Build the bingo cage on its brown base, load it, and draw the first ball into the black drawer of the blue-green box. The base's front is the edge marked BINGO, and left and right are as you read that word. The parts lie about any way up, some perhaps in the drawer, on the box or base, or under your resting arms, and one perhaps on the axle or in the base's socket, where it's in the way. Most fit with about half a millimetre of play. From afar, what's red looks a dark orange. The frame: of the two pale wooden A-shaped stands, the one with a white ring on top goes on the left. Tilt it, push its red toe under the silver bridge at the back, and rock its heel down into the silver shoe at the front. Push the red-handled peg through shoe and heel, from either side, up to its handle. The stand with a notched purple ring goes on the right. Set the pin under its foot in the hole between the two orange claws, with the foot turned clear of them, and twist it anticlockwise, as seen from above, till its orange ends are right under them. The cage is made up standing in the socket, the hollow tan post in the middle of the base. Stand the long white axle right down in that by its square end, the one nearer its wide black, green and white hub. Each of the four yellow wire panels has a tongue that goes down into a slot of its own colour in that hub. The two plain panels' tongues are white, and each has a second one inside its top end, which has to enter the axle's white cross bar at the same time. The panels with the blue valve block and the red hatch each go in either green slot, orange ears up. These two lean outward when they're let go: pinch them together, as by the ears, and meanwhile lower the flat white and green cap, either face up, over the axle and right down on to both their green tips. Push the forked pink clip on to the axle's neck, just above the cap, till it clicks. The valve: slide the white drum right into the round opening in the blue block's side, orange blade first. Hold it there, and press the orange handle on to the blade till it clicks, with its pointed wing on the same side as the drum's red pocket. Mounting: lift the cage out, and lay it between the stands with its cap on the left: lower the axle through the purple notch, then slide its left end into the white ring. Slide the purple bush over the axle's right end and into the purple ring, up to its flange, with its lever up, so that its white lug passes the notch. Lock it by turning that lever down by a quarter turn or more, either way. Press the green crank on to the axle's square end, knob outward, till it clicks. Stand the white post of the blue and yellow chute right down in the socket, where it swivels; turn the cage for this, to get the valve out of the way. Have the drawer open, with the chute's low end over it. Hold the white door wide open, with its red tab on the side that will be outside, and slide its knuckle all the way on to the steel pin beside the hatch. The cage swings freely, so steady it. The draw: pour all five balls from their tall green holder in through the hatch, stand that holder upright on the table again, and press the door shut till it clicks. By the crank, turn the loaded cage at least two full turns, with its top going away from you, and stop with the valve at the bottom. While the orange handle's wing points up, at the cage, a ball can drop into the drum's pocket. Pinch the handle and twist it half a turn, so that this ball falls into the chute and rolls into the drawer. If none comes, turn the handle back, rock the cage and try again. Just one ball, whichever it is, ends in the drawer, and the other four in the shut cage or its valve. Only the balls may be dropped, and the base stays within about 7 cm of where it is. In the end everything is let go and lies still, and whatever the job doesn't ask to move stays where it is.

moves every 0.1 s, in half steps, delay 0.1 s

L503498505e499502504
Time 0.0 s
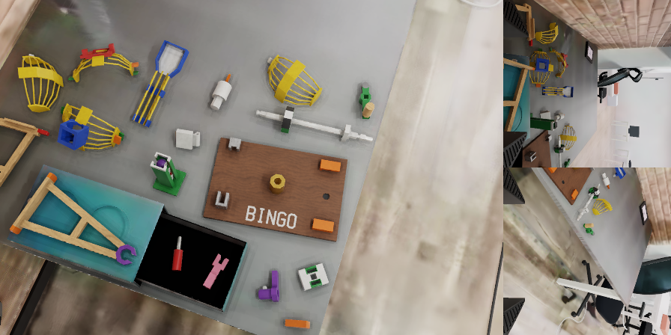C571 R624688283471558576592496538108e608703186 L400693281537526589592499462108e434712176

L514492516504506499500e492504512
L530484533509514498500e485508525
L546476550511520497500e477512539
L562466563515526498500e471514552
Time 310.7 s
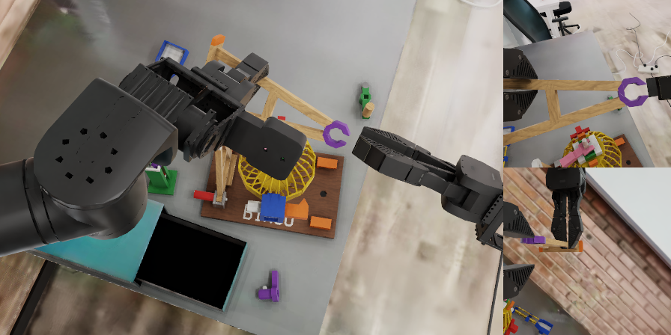C571 R536664319410502545533571563035e645641222 L502659341530571564455570445012e410606259

hold
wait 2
R496492493
R491484487
R483482493
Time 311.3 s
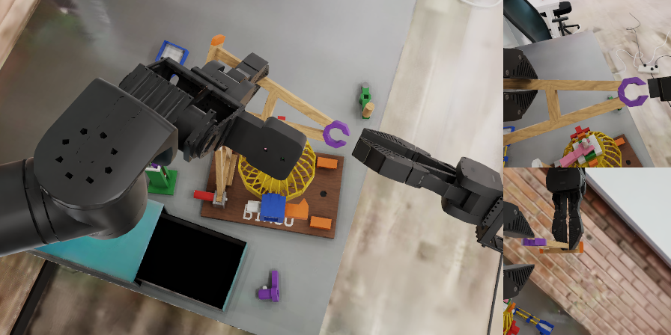C571 R536663318410502544532571563035e645641221 L502659341530571564455570445012e410606259

R475484501501498498500
R472488503
R473492507
R474496512
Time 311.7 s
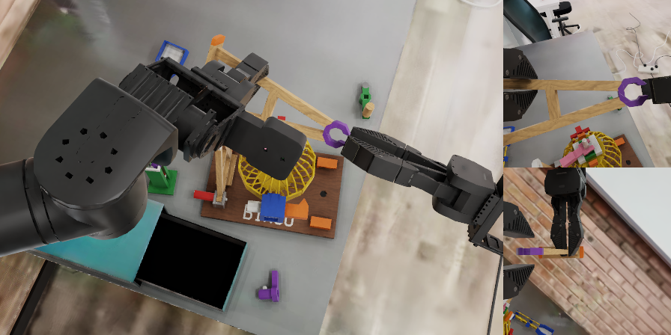C571 R531661318410503544533571563035e645643223 L502659341530571564455570445012e410606259

R473498513
R473498513
R476498510
R476496510
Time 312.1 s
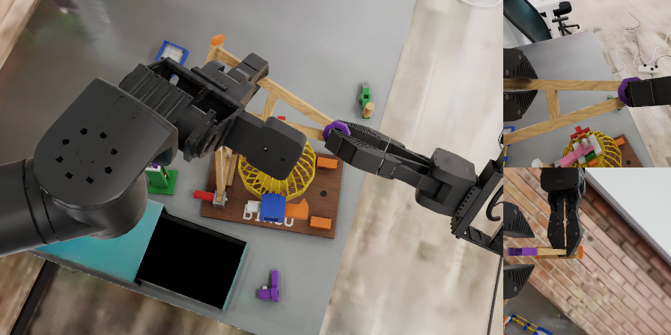C571 R526661321410502544532571562035e644647229 L502659341530571564455570445012e410606259

R478498513
R478498511
R480498511
R481498509
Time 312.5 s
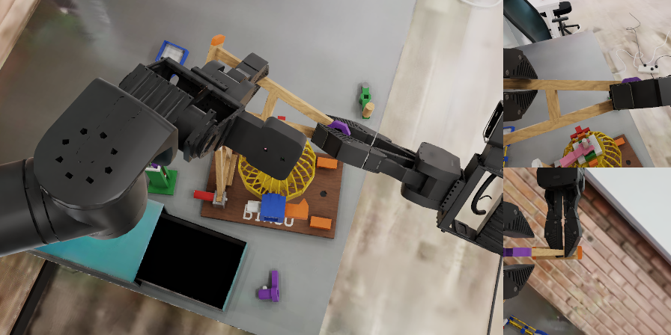C571 R522661323410502544532571563035e643651233 L502659341530571564455570445012e410606259

R483498508
R488498507
R490498508
R488500507
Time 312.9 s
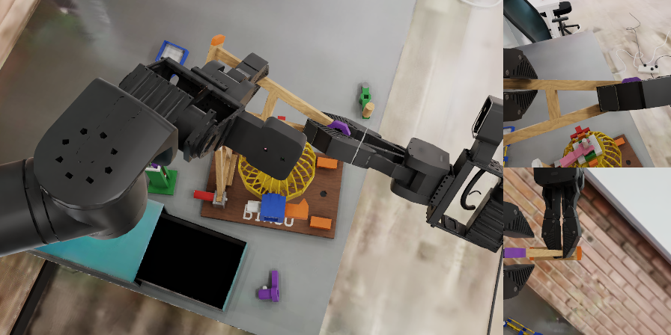C571 R519661324410502544532571563035e641654236 L502659341530571564455570445012e410606259

R488500505
R490498506
R492500506
R490500506
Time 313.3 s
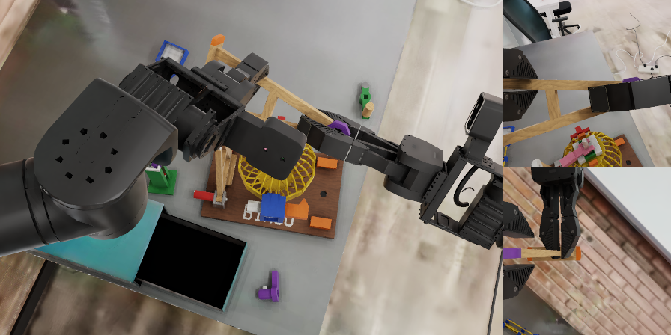C571 R517661325410502544532571563035e641656238 L502659341530571564455570445012e410606259

R493500504
R493500504
R495502505
R495502503
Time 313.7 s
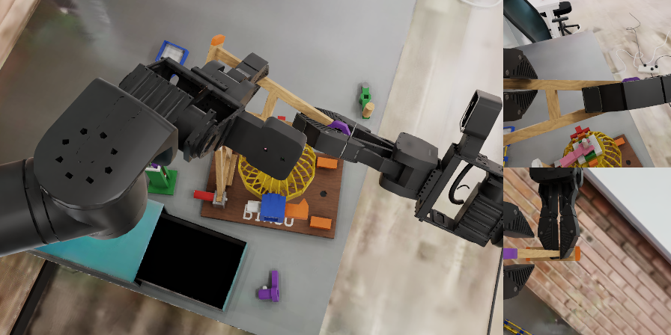C571 R515661326410502544532571563035e640657240 L502659341530571564455570445012e410606259

R495500503
R495500503
R495500503
R495502505
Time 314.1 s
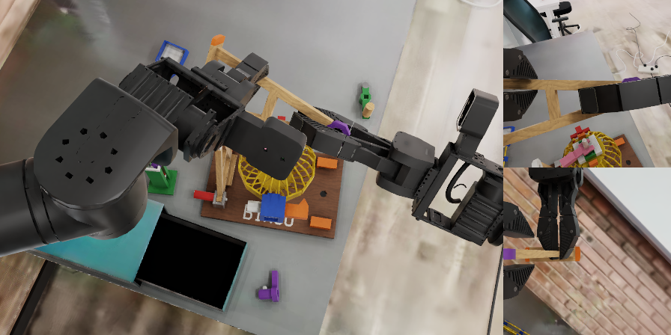C571 R514661326410502544532571563035e639658241 L502659341530571564455570445012e410606259

R495502505
R495502503
R495500503
R495500503
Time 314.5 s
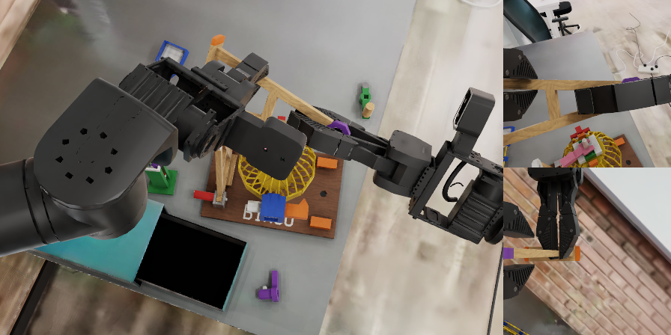C571 R514661327410502544532571563035e639658242 L502659341530571564455570445012e410606259

R495500503
R495502503
R497502503
hold
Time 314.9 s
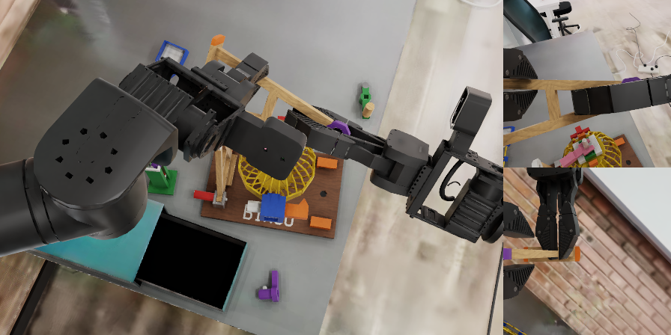C571 R513661327410502544532571563035e638659242 L502659341530571564455570445012e410606259

hold
hold
R500500500500500500466
R500500500500500500466
R500500500500500500475
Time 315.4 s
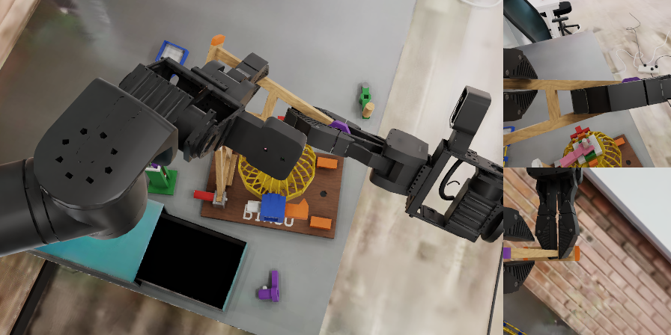C571 R513661327410502544532571563018e638659243 L502658341530571564455570445013e410606259

R499498498502498501491
R499498498502498501491
R499498498500500500491
R497498497
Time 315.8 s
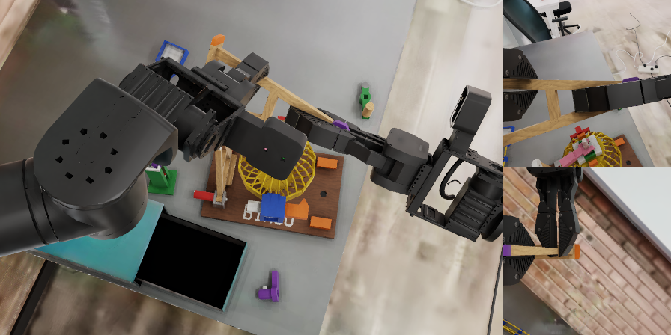C571 R513661328410502544533570563010e638659243 L503658341530570564455570445012e410606259

R497498497
R499498498
R499498498
R499498498
R499498498
R499498498
R499498498
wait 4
L500500500500500500514
L500500500500500500513
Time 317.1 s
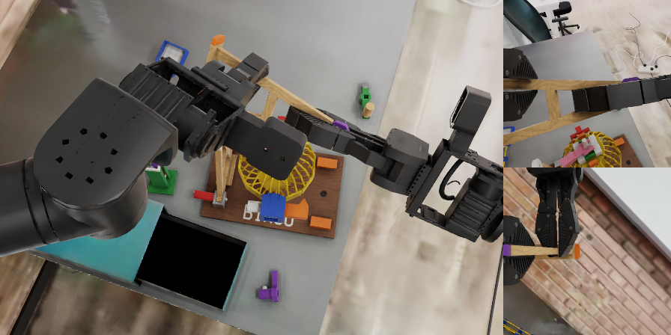C571 R513661328410503544533571563010e638659243 L503658341530571564455570445013e410606259

L500500500500500500510
R502502507
R503502505
R503502505
